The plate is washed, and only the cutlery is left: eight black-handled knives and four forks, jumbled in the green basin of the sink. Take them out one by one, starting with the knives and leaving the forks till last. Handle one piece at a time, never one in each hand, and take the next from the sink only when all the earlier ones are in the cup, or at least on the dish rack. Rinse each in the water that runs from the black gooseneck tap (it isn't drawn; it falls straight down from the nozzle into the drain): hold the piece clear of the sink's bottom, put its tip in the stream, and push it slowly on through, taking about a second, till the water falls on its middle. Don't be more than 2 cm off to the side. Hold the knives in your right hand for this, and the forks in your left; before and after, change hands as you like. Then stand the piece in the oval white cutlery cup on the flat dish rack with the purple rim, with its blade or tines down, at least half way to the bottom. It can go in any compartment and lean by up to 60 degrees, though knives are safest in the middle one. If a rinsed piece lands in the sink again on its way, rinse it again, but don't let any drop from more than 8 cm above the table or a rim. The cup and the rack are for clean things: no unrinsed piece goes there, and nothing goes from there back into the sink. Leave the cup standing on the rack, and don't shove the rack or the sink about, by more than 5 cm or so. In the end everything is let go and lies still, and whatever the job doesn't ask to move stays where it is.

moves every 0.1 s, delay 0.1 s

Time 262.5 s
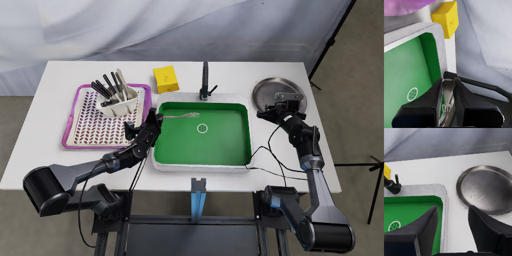C562 R574685366497562578599510496039 L470698367524545586512410543014

R515493500500503496500
R515493500500503496500
R513494500501503497500
R511494500501503498500
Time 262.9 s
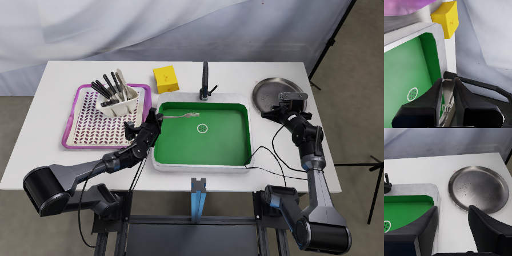C562 R578684365502563577600504494039 L470698367524545586512410543014

R511493500501503498500
R511493500501503498500
R511493500501503497500
R507494501501502498500
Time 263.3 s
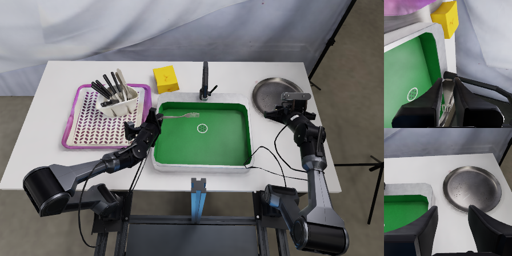C562 R581684364506564577600501492039 L470698367524545586512410543014

R505495502
R503495502
R502496502
R502496503
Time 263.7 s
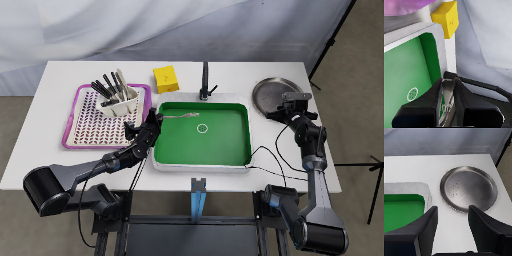C562 R582683364508564577600498492039 L470698367524545586512410543014

R502495503502502502500
R501496502
R500497502
R500498502
R500499502
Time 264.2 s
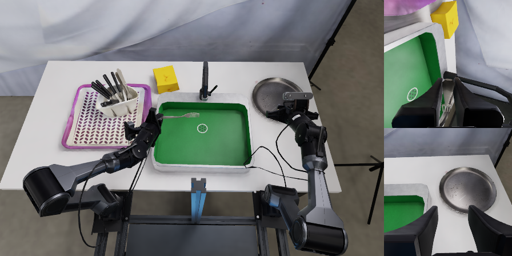C562 R583683364508563577600499491039 L470698367524545586512410543014

hold
hold
hold
hold
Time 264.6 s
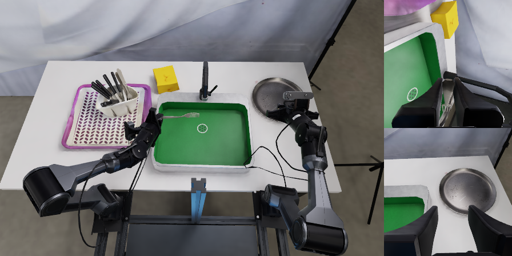C562 R583682364508562578600499490039 L470698367524545586512410543014

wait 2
L504501501
L509502502
L516504504
L521506505
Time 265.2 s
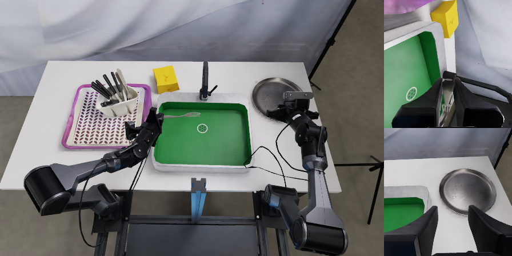C562 R583682365508562578599499490039 L472698367524545586512411543014

L523507506
L524507506
L524507506
L524506506
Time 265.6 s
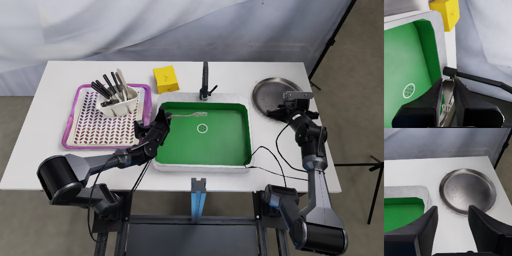C562 R583682365508562578599499490039 L479700369525545586512411543014

L523507506
L523507506
L522508506
L522508505
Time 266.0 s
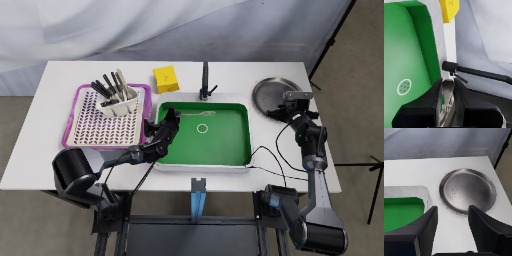C562 R583682365508562578599499490039 L487702372525544586513410542014

L522508505
L523509505
L519508504
L516507503
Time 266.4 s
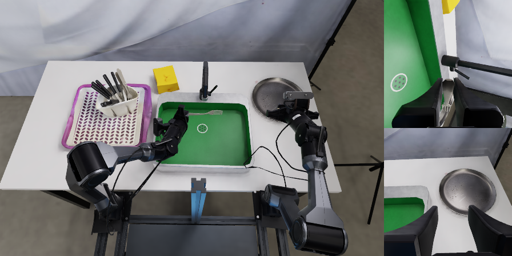C562 R583682365508562578599499490039 L495704374525544586513410543014

L513506505
L513505507500500500490
L510500516500503501490
L507496524499507500490
